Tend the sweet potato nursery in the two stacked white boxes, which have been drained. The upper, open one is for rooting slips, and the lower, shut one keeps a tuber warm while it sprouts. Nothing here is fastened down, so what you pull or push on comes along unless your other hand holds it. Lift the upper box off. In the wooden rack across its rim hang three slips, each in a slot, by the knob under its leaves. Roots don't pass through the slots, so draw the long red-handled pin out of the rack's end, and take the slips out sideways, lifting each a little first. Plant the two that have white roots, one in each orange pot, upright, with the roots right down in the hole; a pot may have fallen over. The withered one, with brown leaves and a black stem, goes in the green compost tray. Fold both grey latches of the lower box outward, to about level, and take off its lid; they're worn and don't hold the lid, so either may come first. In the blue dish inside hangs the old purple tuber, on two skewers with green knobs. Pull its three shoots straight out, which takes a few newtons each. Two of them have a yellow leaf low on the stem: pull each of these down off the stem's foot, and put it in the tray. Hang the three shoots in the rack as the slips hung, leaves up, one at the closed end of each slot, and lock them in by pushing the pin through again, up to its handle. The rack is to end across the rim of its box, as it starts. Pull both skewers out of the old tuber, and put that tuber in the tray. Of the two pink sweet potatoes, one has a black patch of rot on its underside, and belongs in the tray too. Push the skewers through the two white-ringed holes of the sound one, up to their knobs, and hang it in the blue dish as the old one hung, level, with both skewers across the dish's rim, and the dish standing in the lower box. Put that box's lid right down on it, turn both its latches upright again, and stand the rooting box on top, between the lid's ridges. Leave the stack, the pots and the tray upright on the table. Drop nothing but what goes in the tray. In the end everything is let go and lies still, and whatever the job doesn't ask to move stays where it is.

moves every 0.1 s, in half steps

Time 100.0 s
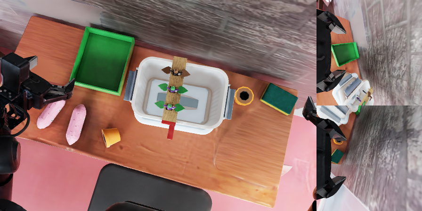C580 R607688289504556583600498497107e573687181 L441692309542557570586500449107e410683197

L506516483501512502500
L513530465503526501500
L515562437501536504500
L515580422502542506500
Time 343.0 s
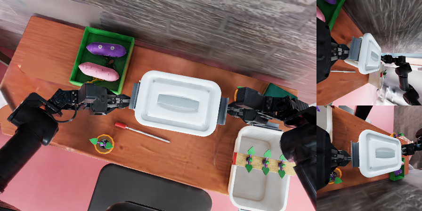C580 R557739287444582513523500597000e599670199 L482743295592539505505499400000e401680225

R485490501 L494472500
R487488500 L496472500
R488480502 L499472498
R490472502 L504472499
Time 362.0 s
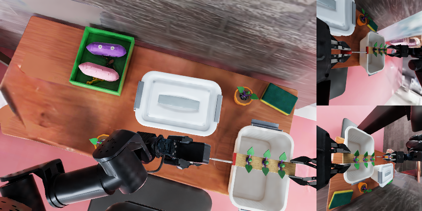C580 R597727242426566514519500598036e606661163 L535728251569572487481500402014e425690224

L504496499
L504498499
L504498499
L504496499
L504496499
L504498499
L504498499
L504496499
L502496499
L502496499
L502498499
L502498499
L504496499
L504496499
L502498499
L502496499
L502496499
L502498499
L504496499
L504496499
L502498499
L502498499
L514496497
L526496495
L536496493
L541496491
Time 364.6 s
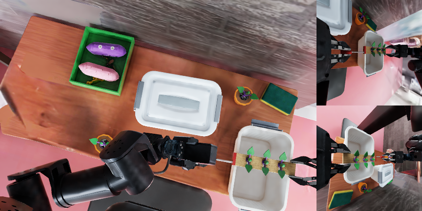C580 R597727242426566514519500598036e606661163 L539728250569572487481500402014e429690225

L544496492
L544496492e533500520
L541496491e532500522
L540496493
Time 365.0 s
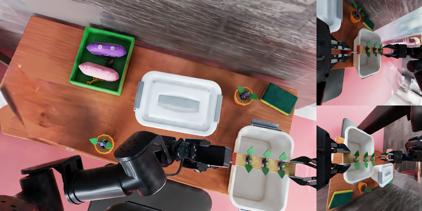C580 R597727242426566514519500598036e606661163 L547728249569572487481500402014e435690227

L538496492
L536496493
L529496493
L526496495e518496519
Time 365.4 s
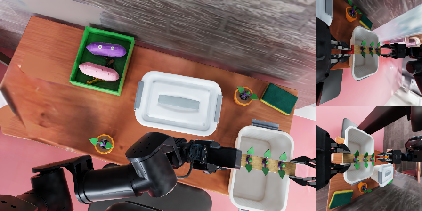C580 R597727242426566514519500598036e606661163 L552728248568572487481500402014e441691228

L518496496e510496520
R494500500 L511494496
R492500501 L509494495
R492500501 L508494493
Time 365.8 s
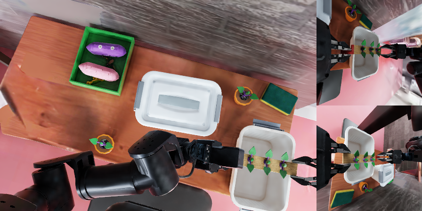C580 R598727242427566515520500598036e606661163 L554728248568572487482500402014e441690230

R492500501 L508494493
R491500499 L508494493
R491500499 L508494493
R491500499 L508494493
R491500499 L502494495501502497517
R491500499 L498494494501502497517
R492500501501500502523 L499494496501502497514
R498500501500500500523
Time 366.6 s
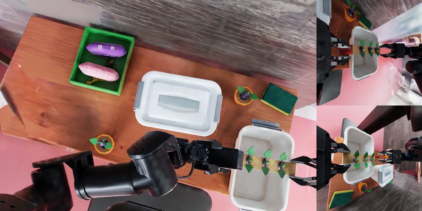C580 R597727242426566515519500598037e606661163 L554727248569572487481501402029e441690230

R500500500500500500521
R500500500500500500507
hold
hold
